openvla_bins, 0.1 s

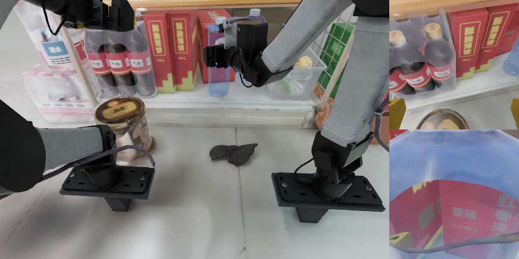R 83 -262 654, -32 -54 78, 94 -26 21, 76. L -198 -252 466, 26 -19 95, 96 16 -23, 93. Camera 410, -4 -75 -67

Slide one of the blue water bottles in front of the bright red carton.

128 129 130 128 128 128 98 128 128 128 128 128 128 254
